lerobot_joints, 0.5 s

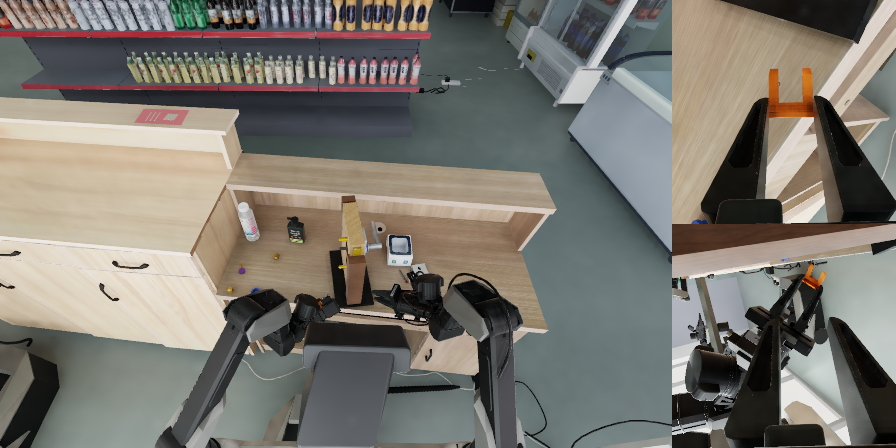R joints 18 122 -37 -59 38 64, 377 -108 176, 45 80 -39, -17 -35 -92, 26. L joints -37 139 -45 -63 15 43, 393 68 81, 75 -30 -59, -66 -46 -60, 24. Camera -59 5 1013, 65 1 -76, 1 -100 0
{"right_j1.pos": 17.8, "right_j2.pos": 122.2, "right_j3.pos": -37.3, "right_j4.pos": -59.4, "right_j5.pos": 38.2, "right_j6.pos": 64.5, "right_grip.pos": 25, "left_j1.pos": -37.2, "left_j2.pos": 139.5, "left_j3.pos": -45.4, "left_j4.pos": -63.1, "left_j5.pos": 15.3, "left_j6.pos": 43.2, "left_grip.pos": 23}

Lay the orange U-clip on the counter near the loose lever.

{"right_j1.pos": 20.5, "right_j2.pos": 120.3, "right_j3.pos": -32.0, "right_j4.pos": -60.2, "right_j5.pos": 34.0, "right_j6.pos": 76.1, "right_grip.pos": 29, "left_j1.pos": -47.6, "left_j2.pos": 138.8, "left_j3.pos": -49.9, "left_j4.pos": -61.9, "left_j5.pos": 20.6, "left_j6.pos": 51.9, "left_grip.pos": 0}
